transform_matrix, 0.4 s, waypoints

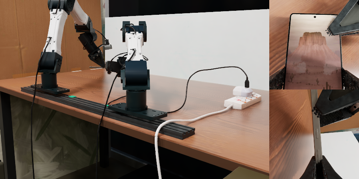R 410 284 84, 22 97 -11, 9 9 99, 9. L 383 350 91, 35 -46 -82, -69 -72 12, 78. Camera -659 -873 286, 71 68 -20, 69 -72 0
right matrix: -0.972 0.093 0.215 0.410 0.223 0.087 0.971 0.284 0.071 0.992 -0.105 0.084; gripper: 0.009
left matrix: 0.640 -0.686 0.346 0.383 -0.520 -0.718 -0.462 0.350 0.566 0.116 -0.816 0.091; gripper: 0.078

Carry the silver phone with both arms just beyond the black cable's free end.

right matrix: -0.870 0.042 0.492 0.394 0.494 0.054 0.868 0.115 0.010 0.998 -0.068 0.106; gripper: 0.000
left matrix: 0.430 -0.865 0.259 0.382 -0.692 -0.500 -0.521 0.188 0.580 0.045 -0.813 0.112; gripper: 0.055
